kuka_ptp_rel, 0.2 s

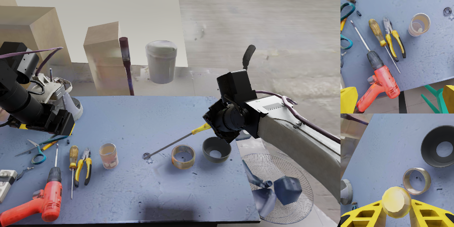R joints 25 90 80 -36 3 66, 402 -134 235, 65 24 -72, -44 -65 -62, 22. L joints -1 83 95 -80 4 6, 305 293 277, 37 -7 -93, -14 -99 2, 85. Camera -118 -51 709, 76 6 -65, 8 -100 0

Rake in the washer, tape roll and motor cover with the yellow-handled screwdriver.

R: PTP_REL {A1 -1.39, A2 0.52, A3 -0.26, A4 -1.83, A5 -1.78, A6 2.43}
R: GRIP(0.0)
L: PTP_REL {A1 -3.88, A2 3.46, A3 1.20, A4 0.68, A5 -1.38, A6 -1.75}
L: GRIP(77.0)
